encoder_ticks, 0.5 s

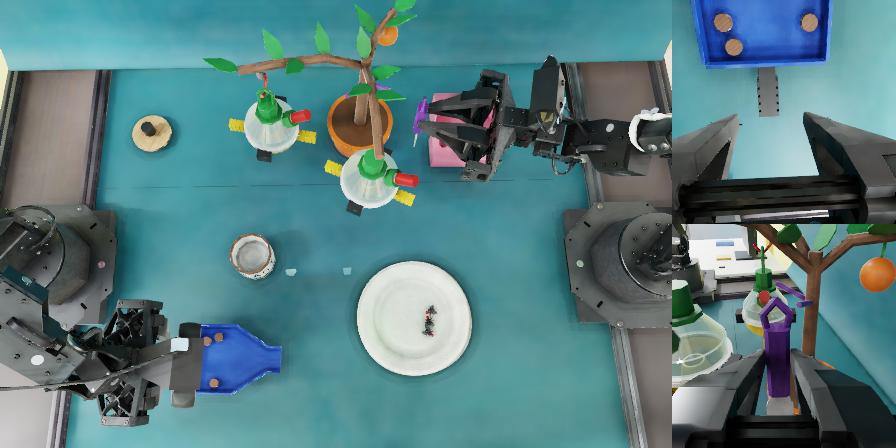R joints -46 1 63 -36 -66 16, 184 -123 182, 22 98 -3, 98 -22 -1, 17. L joints -39 -15 49 7 48 -41, -145 254 90, -1 -17 -99, -100 3 0, 47. Camera -138 11 796, 26 0 -97, -1 -100 0
1530,2056,2762,1643,1297,2225,17,1606,1880,2604,2132,2596,1576,47

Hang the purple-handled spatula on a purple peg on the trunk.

1556,2174,2670,1673,1252,2200,0,1606,1880,2604,2132,2596,1576,46
